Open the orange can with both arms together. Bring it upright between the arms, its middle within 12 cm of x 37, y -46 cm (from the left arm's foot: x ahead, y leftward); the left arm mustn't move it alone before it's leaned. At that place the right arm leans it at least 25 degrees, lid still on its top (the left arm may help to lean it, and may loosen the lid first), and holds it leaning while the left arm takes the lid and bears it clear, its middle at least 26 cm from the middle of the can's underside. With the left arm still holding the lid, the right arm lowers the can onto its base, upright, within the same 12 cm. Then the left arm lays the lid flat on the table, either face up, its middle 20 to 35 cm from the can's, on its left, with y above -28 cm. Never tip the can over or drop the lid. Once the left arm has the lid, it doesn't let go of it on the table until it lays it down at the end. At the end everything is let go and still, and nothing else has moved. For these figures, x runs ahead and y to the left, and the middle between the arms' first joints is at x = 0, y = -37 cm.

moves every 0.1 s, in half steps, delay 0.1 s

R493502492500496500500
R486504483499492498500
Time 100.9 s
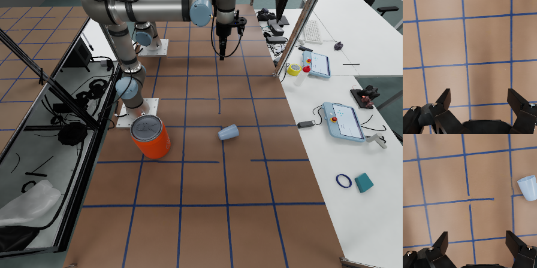C559 R534639455504600500492500400088 L534642571513599499495500400089

R465508459497482499500
R448510437495472497500
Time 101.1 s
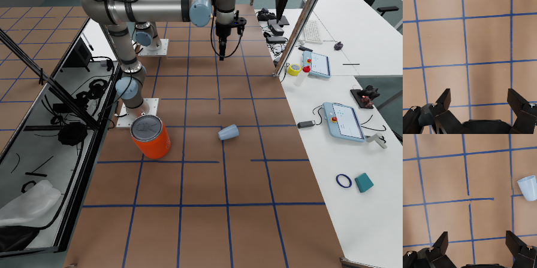C559 R533640454504600500493500400088 L534642571513599499495500400089

R423516405492456496490
R402520381492444494490
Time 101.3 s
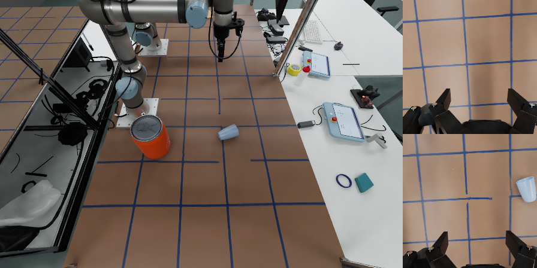C559 R530640450504600499498499400088 L534642571513599499495500400089

R382524360489434493485
R372528346489428493485
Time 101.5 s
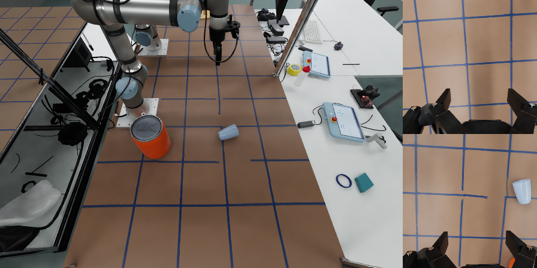C559 R525641444505600498509498400085 L534642571513599499495500400089

R365530340489424493486
R362532337487424492489
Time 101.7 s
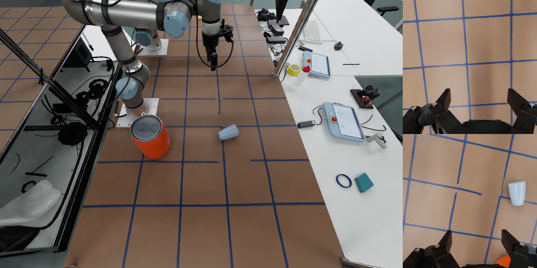C559 R519642437507600497520496402078 L534642571513599499495500400089

R360532337487422492487
R360532337487422492489
